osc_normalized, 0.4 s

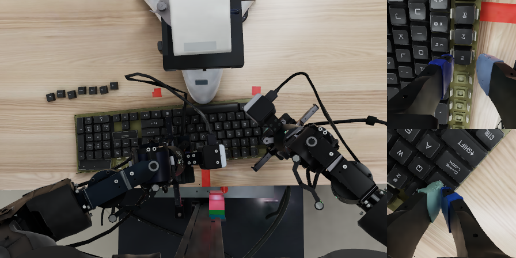R 197 -134 39, 19 17 -97, 70 -71 1, 0. L 144 40 50, 4 -22 -97, -100 -9 -2, 20. Camera 147 -7 853, 7 4 -100, -1 -100 -4

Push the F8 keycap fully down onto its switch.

[-0.012, -0.006, 0.000, 0.002, 0.002, -0.004, 1.00, -0.003, 0.008, -0.003, 0.070, 0.045, 0.002, 1.00]
